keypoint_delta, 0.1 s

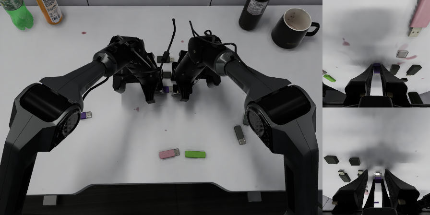R 59 834 397, -25 97 1, 0 1 -100, 42. L 9 836 391, 35 94 -1, -2 2 100, 18. Camera 852, 2 93 37, 100 -2 0

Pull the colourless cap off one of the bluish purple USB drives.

R500504499500501503500499494 L501492502501499491499501515
